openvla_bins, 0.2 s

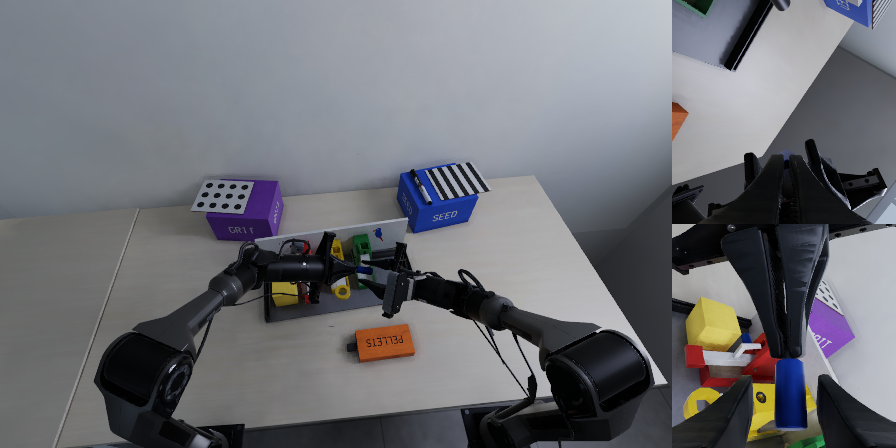R 69 109 769, -84 -18 52, 19 -98 -4, 37. L 27 98 763, 87 7 49, 23 -93 -28, 5. Camera 874, -3 -62 -79

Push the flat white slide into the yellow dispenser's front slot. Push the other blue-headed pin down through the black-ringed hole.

128 128 128 128 128 128 94 128 128 128 128 128 128 0
